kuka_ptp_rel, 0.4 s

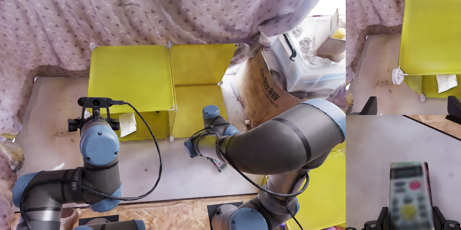R joints -68 -114 -133 -52 89 173, 307 -292 44, -48 -20 -85, -47 88 6, 57. L joints -90 -56 -131 -48 108 6, 380 218 456, 57 29 -77, 8 -95 -30, 88. Camera 79 12 1113, 41 -9 -91, -10 -99 5

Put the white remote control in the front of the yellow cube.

R: PTP_REL {A1 17.83, A2 7.56, A3 -5.48, A4 1.16, A5 -4.46, A6 -14.37}
R: GRIP(16.7)
